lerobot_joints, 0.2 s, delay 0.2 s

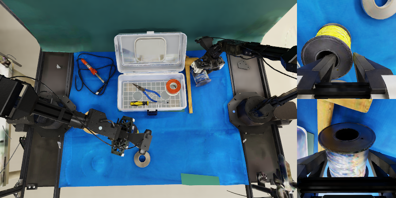R joints -53 3 40 22 50 5, 197 -246 46, -19 21 -96, 27 -93 -26, 62. L joints -17 7 24 -1 53 0, -110 113 81, -3 -8 -100, -96 29 1, 24. Camera -164 13 890, 27 0 -96, -1 -100 -1
{"right_j1.pos": -52.7, "right_j2.pos": 3.3, "right_j3.pos": 39.7, "right_j4.pos": 22.0, "right_j5.pos": 50.4, "right_j6.pos": 5.0, "right_grip.pos": 99, "left_j1.pos": -17.4, "left_j2.pos": 7.2, "left_j3.pos": 24.4, "left_j4.pos": -0.5, "left_j5.pos": 53.2, "left_j6.pos": -0.2, "left_grip.pos": 38}

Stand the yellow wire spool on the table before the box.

{"right_j1.pos": -52.6, "right_j2.pos": 3.3, "right_j3.pos": 39.8, "right_j4.pos": 22.1, "right_j5.pos": 50.5, "right_j6.pos": 5.0, "right_grip.pos": 35, "left_j1.pos": -17.4, "left_j2.pos": 7.2, "left_j3.pos": 24.4, "left_j4.pos": -0.5, "left_j5.pos": 53.2, "left_j6.pos": -0.2, "left_grip.pos": 0}
